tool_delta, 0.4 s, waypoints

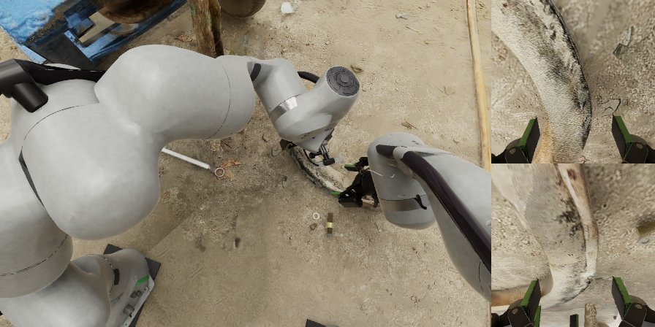R 278 765 205, -38 89 25, -52 1 -85, 87. L 171 770 322, -4 100 3, -95 -3 -31, 88. Camera 838, 0 95 32, 100 0 0

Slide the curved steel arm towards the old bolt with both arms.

R515497533498502500501 L499491535503500499501
